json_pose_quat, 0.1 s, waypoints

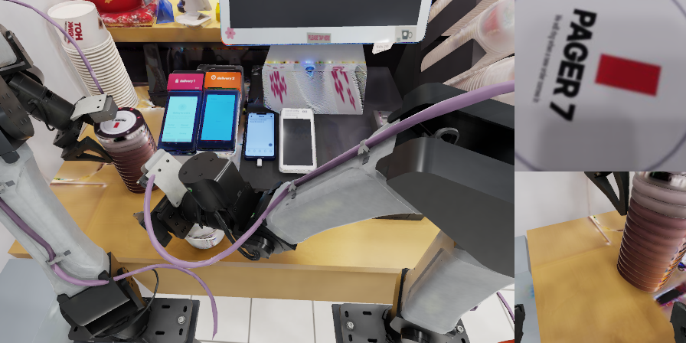R 182 200 144, 38 86 -35, 92 -40 -1, 89. L 328 349 134, 11 -50 -86, -98 -20 0, 90. Camera -83 -1 561, 62 4 -79, 3 -100 -2
{"right": {"position": [0.182, 0.200, 0.144], "rotation": [0.314, -0.688, -0.447, -0.477], "gripper": 0.089}, "left": {"position": [0.328, 0.349, 0.134], "rotation": [0.168, 0.747, -0.609, 0.208], "gripper": 0.090}}

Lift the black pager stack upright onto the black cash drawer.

{"right": {"position": [0.185, 0.203, 0.141], "rotation": [0.310, -0.692, -0.443, -0.479]}, "left": {"position": [0.288, 0.342, 0.143], "rotation": [0.176, 0.750, -0.606, 0.199], "gripper": 0.079}}
